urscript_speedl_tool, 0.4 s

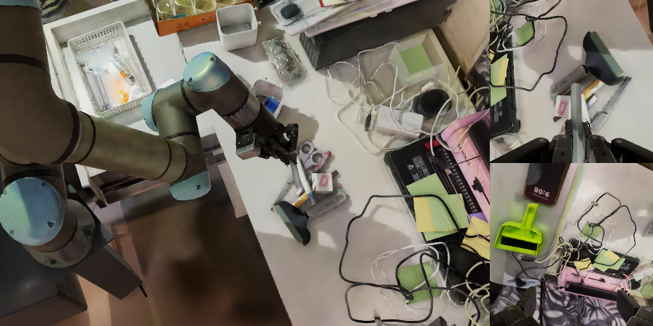R 326 938 26, 35 88 32, -65 -1 76, 88. L 94 1265 435, 55 79 -26, -83 54 -10, 13. Camera 1371, 0 95 32, 100 0 0

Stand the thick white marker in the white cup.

speedl(in_tool([0.000, 0.000, 0.000, 0.00, 0.00, 0.00]), a=5) # right
rq_move(0) # right
speedl(in_tool([-0.148, -0.001, -0.130, -0.29, -1.03, 0.56]), a=5) # left
rq_move(255) # left
